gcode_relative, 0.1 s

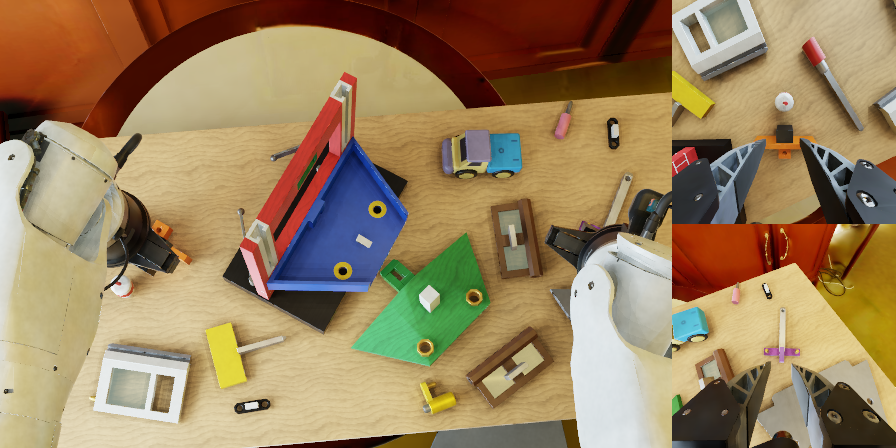R 328 -314 122, 42 -25 -87, -52 -85 0, 25. L 396 197 127, 8 -6 -99, 61 79 0, 41. Camera 110 14 1064, 29 -4 -96, -12 -99 0

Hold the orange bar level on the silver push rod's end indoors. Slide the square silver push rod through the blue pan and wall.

T1 G91 G1 X-0.2 Y-1.0 Z-0.1 A0.0 B0.0 C0.0 S24.9
T2 G91 G1 X0.0 Y0.0 Z0.0 A0.0 B0.0 C0.0 S41.4
